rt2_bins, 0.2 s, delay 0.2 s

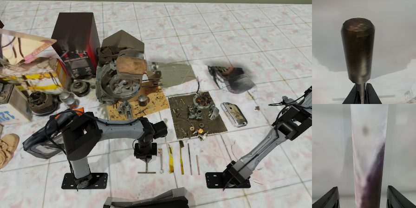R 309 -738 16, 1 -5 -100, 15 -99 5, 48. L 89 47 23, -28 -5 -96, 0 -100 6, 8. Camera -177 18 881, 57 -2 -82, -1 -100 1

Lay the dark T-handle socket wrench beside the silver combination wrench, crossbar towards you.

0 128 128 128 128 128 128 129 127 130 122 134 130 128 255
